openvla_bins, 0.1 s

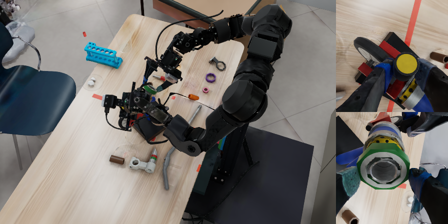R -61 -91 1305, -58 77 28, -77 -40 -50, 52. L -152 -13 1298, -31 10 95, 13 -98 15, 22. Camera 1240, 0 -56 -83

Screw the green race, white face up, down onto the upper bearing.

128 128 128 112 150 135 30 129 129 128 128 127 127 0
